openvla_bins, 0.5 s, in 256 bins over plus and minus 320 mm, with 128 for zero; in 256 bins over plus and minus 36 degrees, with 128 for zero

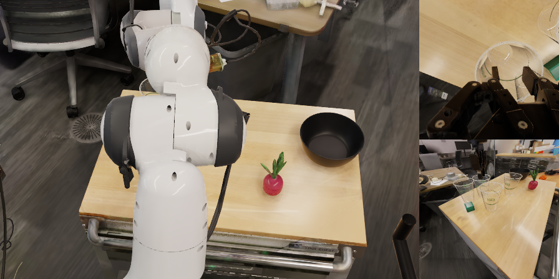R -66 -122 1319, 2 67 74, -95 25 -20, 38. Camera 1033, 0 -66 -75

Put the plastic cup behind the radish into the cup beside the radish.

128 133 134 128 128 129 148
